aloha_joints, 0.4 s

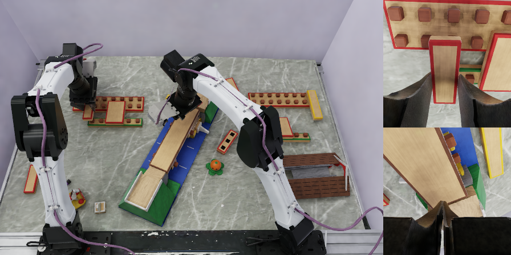R joints 38 135 132 -79 -5 -94, 404 -13 122, 8 17 -98, 73 67 17, 0. L joints 2 126 102 -53 2 2, 460 327 57, 28 -2 -96, 1 -100 3, 31. Camera -189 9 974, 52 -4 -85, -2 -100 3
[0.027, 2.195, 1.784, -0.922, 0.033, 0.033, 0.36, 0.660, 2.355, 2.302, -1.375, -0.092, -1.642, 0.00]

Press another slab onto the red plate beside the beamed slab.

[0.005, 2.206, 1.780, -0.915, 0.023, 0.028, 0.00, 0.660, 2.355, 2.302, -1.375, -0.092, -1.642, 0.00]
